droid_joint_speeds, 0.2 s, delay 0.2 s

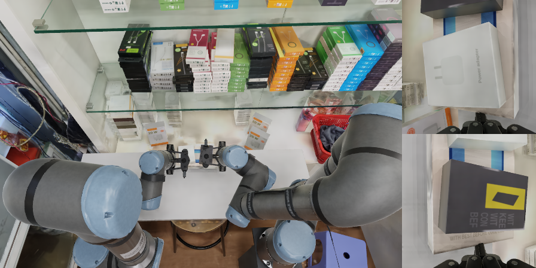R joints -31 -89 -153 -8 69 -34, 380 -113 177, 47 9 -88, 88 -4 47, 0. L joints -100 -97 -152 9 87 83, 376 88 173, 48 -14 -87, -87 4 -48, 0. Camera -114 -28 1127, 54 -1 -84, -3 -100 -1

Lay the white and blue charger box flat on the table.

[0.04, -0.04, -0.04, 0.06, -0.01, 0.04, 1.00, -0.01, -0.06, -0.03, 0.09, 0.01, -0.01, 1.00]
